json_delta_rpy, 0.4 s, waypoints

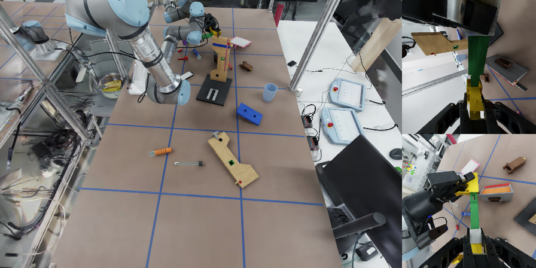R 324 186 239, -1 55 -84, 42 -76 -50, 27. L 451 266 246, 80 -41 -43, -24 44 -86, 33. Camera 414 -1141 1008, -3 58 -82, 100 6 0

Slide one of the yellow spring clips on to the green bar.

{"right": {"position": {"x": 0.1, "y": 0.0, "z": 0.0}, "grip": 0.00}, "left": {"position": {"x": -20.9, "y": -10.2, "z": -0.5}, "rotation": {"roll": 0.1, "pitch": 0.1, "yaw": 0.0}, "grip": 0.00}}
